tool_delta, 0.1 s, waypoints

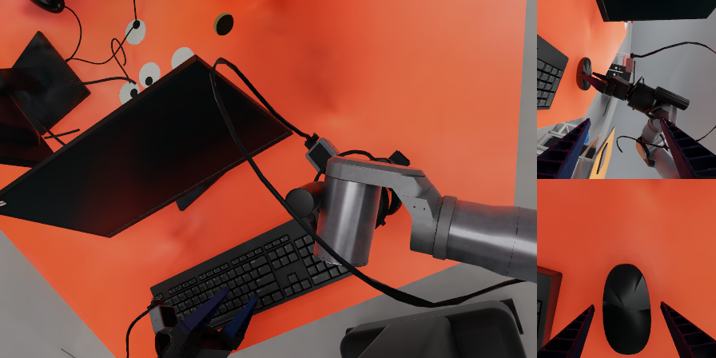R -184 821 53, -18 96 20, 73 -1 69, 84. L -355 654 -125, 55 19 81, -5 -96 26, 88. Camera 862, -42 90 8, 91 42 0

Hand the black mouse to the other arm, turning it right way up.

R498498509500500499488 L500500500501500500499
